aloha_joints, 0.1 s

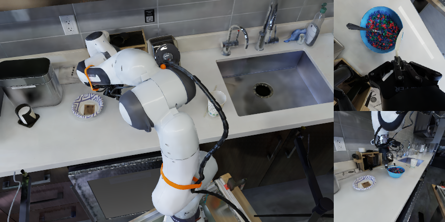R joints 18 11 -13 -114 -4 118 -27, 553 41 119, -13 -10 -99, -57 82 -1, 10. Camera -343 236 1197, 54 -27 -80, -45 -90 0
[0.319, 0.191, -0.218, -1.995, -0.077, 2.067, -0.475, 0.11]

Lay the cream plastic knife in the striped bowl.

[0.341, 0.302, -0.193, -1.835, -0.042, 1.984, -0.436, 0.00]
